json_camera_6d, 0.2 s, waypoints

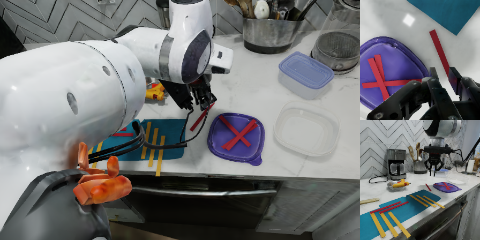R 63 -49 758, 14 54 83, -51 -68 53, 22. Camera 702, -12 -57 -81
{"arm": {"position": [0.063, -0.049, 0.758], "rotation": [-0.851, 0.493, -0.179, -0.506, -0.681, 0.529], "gripper": 0.022}}

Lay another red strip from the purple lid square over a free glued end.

{"arm": {"position": [0.127, -0.069, 0.755], "rotation": [-0.714, 0.620, -0.325, -0.689, -0.537, 0.487], "gripper": 0.021}}
